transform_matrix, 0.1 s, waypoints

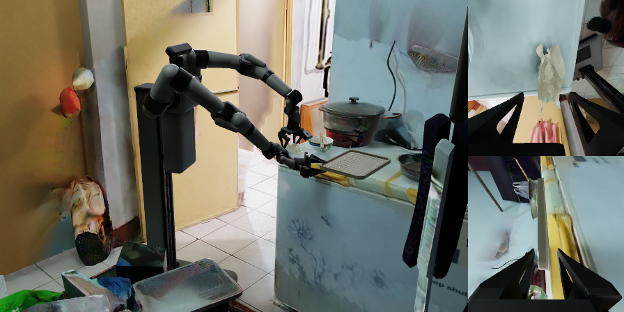R 619 139 8, 96 26 -7, -7 -2 -100, 40. L 423 303 31, -14 7 -99, -48 -88 1, 81. Camera 870 -1716 726, -32 88 -34, 94 34 0
right matrix: 0.258 -0.068 0.964 0.619 -0.966 -0.021 0.257 0.139 0.003 -0.997 -0.071 0.008; gripper: 0.040
left matrix: 0.865 -0.481 -0.143 0.423 -0.475 -0.877 0.073 0.303 -0.160 0.005 -0.987 0.031; gripper: 0.081

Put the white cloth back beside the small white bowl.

right matrix: 0.252 -0.068 0.965 0.591 -0.968 -0.016 0.252 0.129 -0.002 -0.998 -0.070 0.018; gripper: 0.064
left matrix: 0.863 -0.486 -0.142 0.423 -0.480 -0.874 0.075 0.303 -0.160 0.003 -0.987 0.061; gripper: 0.085
